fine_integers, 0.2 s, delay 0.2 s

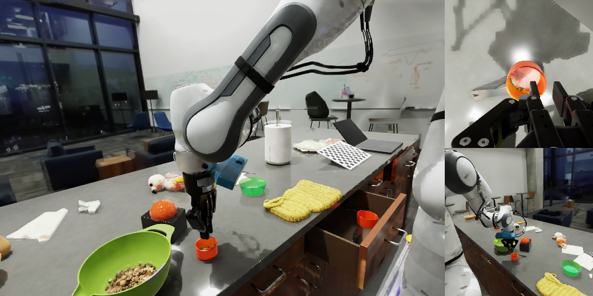R 407 219 88, 0 -3 -100, -51 86 -3, 22. Camera 15 488 410, 73 -64 -23, -67 -74 -7
40717,21909,8807,8320,-30241,443,2154

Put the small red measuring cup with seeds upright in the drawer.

42410,21869,8365,-1792,-31402,240,4301
